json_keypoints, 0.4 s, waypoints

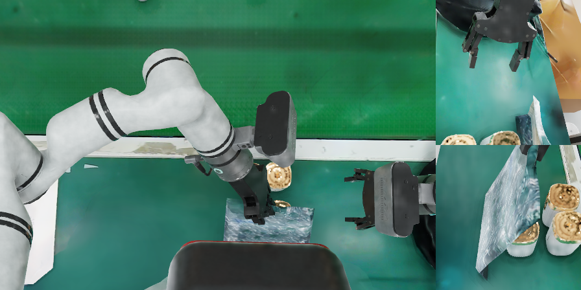R 188 -214 128, 0 42 -91, 100 0 0, 63. L 170 -60 197, -40 -42 -81, -91 11 40, 8. Camera 134 19 1059, 15 0 -99, 2 -100 0
{"right": {"points": [187.2, -264.3, 237.0, 145.8, -213.7, 128.1, 229.2, -213.6, 128.4]}, "left": {"points": [217.9, -9.8, 294.6, 156.6, -58.4, 202.5, 182.5, -61.5, 191.3]}}

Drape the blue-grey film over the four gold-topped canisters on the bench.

{"right": {"points": [186.9, -264.4, 237.0, 145.2, -213.9, 128.0, 229.4, -213.7, 128.4]}, "left": {"points": [273.2, -10.1, 244.8, 232.1, -58.2, 142.3, 251.4, -60.2, 137.5]}}
